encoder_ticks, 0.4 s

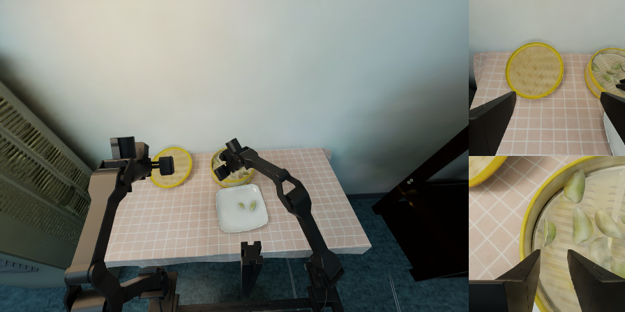R joints 32 138 118 -36 -12 -3, 489 46 99, 35 47 -81, 66 -74 -14, 26. L joints 0 73 85 -53 1 0, 349 300 345, 75 -1 -66, 0 -100 2, 85. Camera -94 16 855, 67 -2 -74, -6 -100 -3
2412,3615,3392,1634,1909,2009,26,2052,2874,3014,1440,2057,2043,85

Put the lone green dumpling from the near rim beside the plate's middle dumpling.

2418,3659,3428,1649,1908,2013,26,2052,2874,3014,1440,2057,2043,85
